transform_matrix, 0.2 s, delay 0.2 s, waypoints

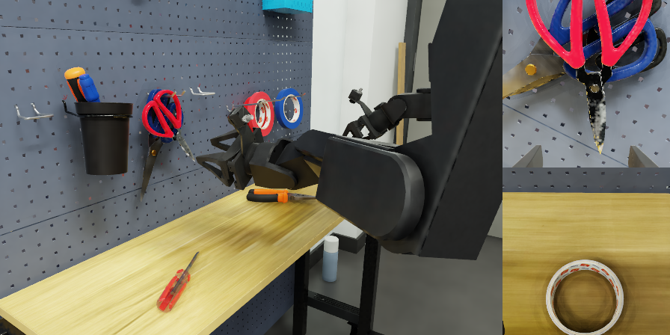R 473 -356 114, 76 9 -64, 12 -99 1, 99. L 498 134 171, 98 22 2, 18 -86 48, 49. Camera -44 625 348, 64 -72 -28, -75 -67 0
right matrix: 0.635 0.122 0.763 0.473 0.084 -0.993 0.088 -0.356 0.768 0.008 -0.641 0.114; gripper: 0.099
left matrix: -0.125 0.183 0.975 0.498 0.459 -0.861 0.221 0.134 0.880 0.475 0.024 0.171; gripper: 0.049

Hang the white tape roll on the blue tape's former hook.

right matrix: 0.772 0.121 0.624 0.438 0.098 -0.993 0.071 -0.356 0.628 0.006 -0.778 0.089; gripper: 0.100
left matrix: -0.137 0.175 0.975 0.497 0.456 -0.863 0.219 0.132 0.880 0.474 0.039 0.175; gripper: 0.050
